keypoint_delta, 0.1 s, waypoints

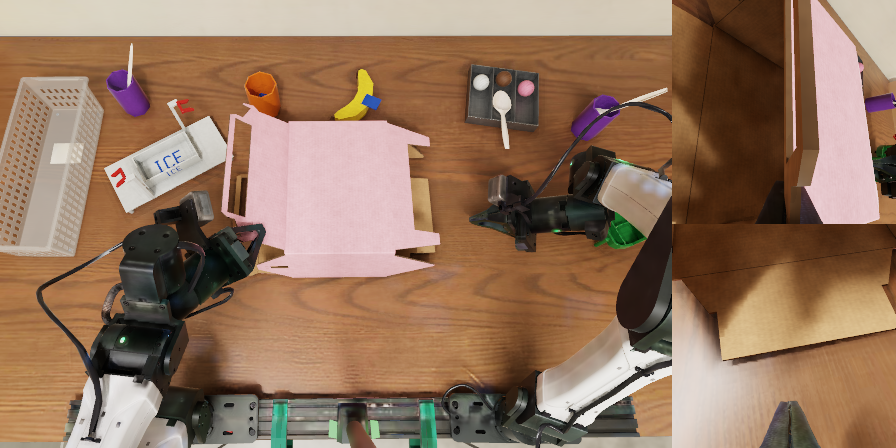R 249 722 258, -79 60 12, 18 4 98, 0. L -111 622 203, 53 48 70, 64 -77 4, 3. Camera 788, 1 94 33, 100 -1 0

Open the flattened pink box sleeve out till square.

R495477492491486511492485511 L498510495504505493508498496
